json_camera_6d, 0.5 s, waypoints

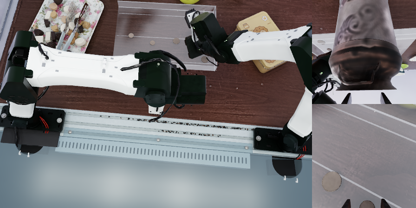R 125 -219 904, -27 -33 91, 91 -39 13, 34. L 11 -93 705, 5 -39 92, -99 -11 1, 34. Camera 817, 2 -30 -95
{"right": {"position": [0.125, -0.219, 0.904], "rotation": [-0.310, -0.860, -0.404, 0.911, -0.390, 0.131], "gripper": 0.034}, "left": {"position": [0.011, -0.093, 0.705], "rotation": [-0.096, 0.916, 0.390, -0.994, -0.108, 0.010], "gripper": 0.034}}

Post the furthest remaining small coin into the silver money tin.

{"right": {"position": [0.127, -0.216, 0.907], "rotation": [-0.312, -0.860, -0.403, 0.911, -0.392, 0.130], "gripper": 0.035}, "left": {"position": [0.010, -0.094, 0.704], "rotation": [-0.092, 0.917, 0.389, -0.994, -0.104, 0.010], "gripper": 0.035}}
